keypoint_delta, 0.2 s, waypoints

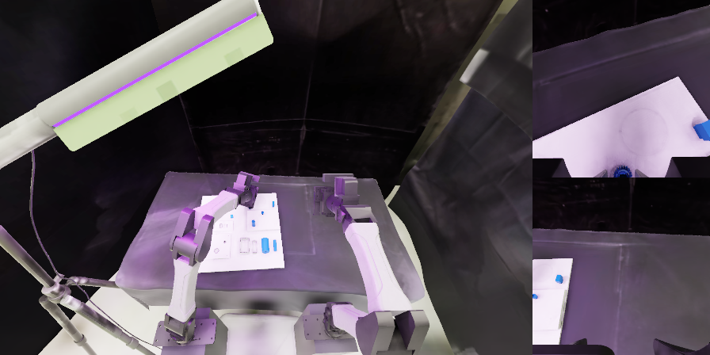R 231 657 445, -2 66 75, 100 1 2, 74. L -73 841 596, 23 76 61, 94 0 -35, 29. Camera 882, 1 74 68, 100 -1 0

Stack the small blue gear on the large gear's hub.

R500500500500500500500500500 L501504500496502497504502495
